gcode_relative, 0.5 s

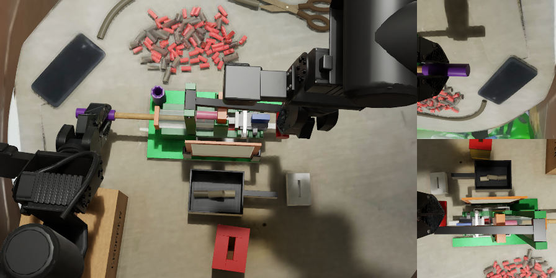R 351 -161 187, 3 11 -99, 97 -24 0, 0. L 444 130 79, 60 -23 -76, 74 -19 64, 18. Camera 176 -3 1005, 20 -4 -98, -20 -98 0

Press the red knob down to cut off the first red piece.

T1 G91 G1 X-0.8 Y-2.8 Z20.6
T2 G91 G1 X-0.1 Y0.3 Z-0.1 A0.0 B0.0 C0.0 S0.0
